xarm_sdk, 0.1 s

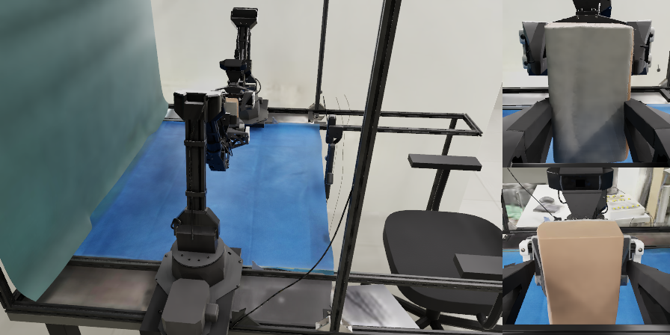R -3 -29 256, 0 100 0, 100 0 0, 73. L -4 -6 225, 0 -98 20, -100 0 0, 46. Camera -200 1171 775, 9 -85 -52, -99 -10 0
right.set_servo_cartesian([-2.6, -29.3, 256.1, -42.6, -89.7, -47.6])
right.set_gripper_position(850)
left.set_servo_cartesian([-4.0, -6.2, 224.7, 0.4, -78.2, 89.4])
left.set_gripper_position(533)

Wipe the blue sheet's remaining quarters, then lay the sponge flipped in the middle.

right.set_servo_cartesian([-3.3, -26.4, 256.6, 54.4, -89.8, -144.3])
left.set_servo_cartesian([-4.0, -6.2, 224.7, 0.4, -78.2, 89.5])
left.set_gripper_position(296)
